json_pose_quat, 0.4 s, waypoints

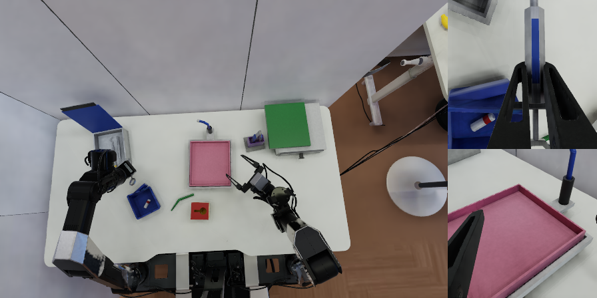R 388 -99 150, 68 74 -6, 74 -68 2, 83. L 400 291 116, 32 -7 -94, 53 -81 24, 14. Camera 286 -58 960, 20 0 -98, -5 -100 -1
{"right": {"position": [0.388, -0.099, 0.150], "rotation": [0.271, -0.663, -0.299, -0.631], "gripper": 0.083}, "left": {"position": [0.400, 0.291, 0.116], "rotation": [0.081, 0.941, 0.294, 0.147], "gripper": 0.014}}

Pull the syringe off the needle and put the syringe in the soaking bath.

{"right": {"position": [0.420, -0.112, 0.157], "rotation": [0.246, -0.665, -0.242, -0.662], "gripper": 0.085}, "left": {"position": [0.424, 0.331, 0.107], "rotation": [0.049, 0.947, 0.231, 0.219], "gripper": 0.000}}
